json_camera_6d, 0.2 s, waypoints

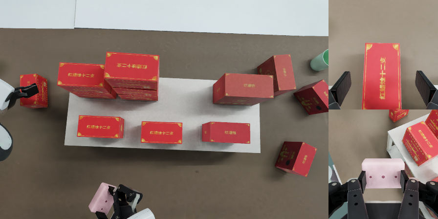R -136 212 490, -56 -19 81, 48 -87 13, 54. L -514 -82 767, -8 -38 92, 99 -10 4, 88. Camera 876, 3 -14 -99
{"right": {"position": [-0.136, 0.212, 0.490], "rotation": [-0.673, -0.464, -0.576, 0.484, -0.865, 0.131], "gripper": 0.054}, "left": {"position": [-0.514, -0.082, 0.767], "rotation": [-0.078, -0.919, -0.386, 0.994, -0.103, 0.043], "gripper": 0.088}}

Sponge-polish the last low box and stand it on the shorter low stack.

{"right": {"position": [-0.136, 0.212, 0.490], "rotation": [-0.673, -0.464, -0.576, 0.484, -0.865, 0.131], "gripper": 0.014}, "left": {"position": [-0.518, -0.077, 0.783], "rotation": [-0.073, -0.921, -0.382, 0.995, -0.095, 0.037], "gripper": 0.088}}
